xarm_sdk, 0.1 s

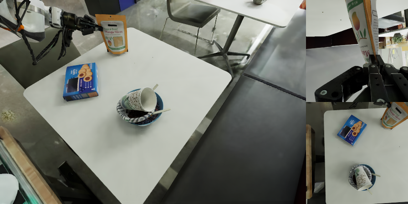R 710 293 148, 69 -65 -32, 71 69 14, 6. Camera 303 -394 568, 43 36 -83, 63 -77 -1
arm.set_servo_cartesian([709.6, 293.4, 147.7, 157.4, 69.4, 112.6])
arm.set_gripper_position(59)

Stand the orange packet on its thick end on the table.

arm.set_servo_cartesian([717.9, 298.1, 144.5, 153.2, 70.6, 109.5])
arm.set_gripper_position(4)
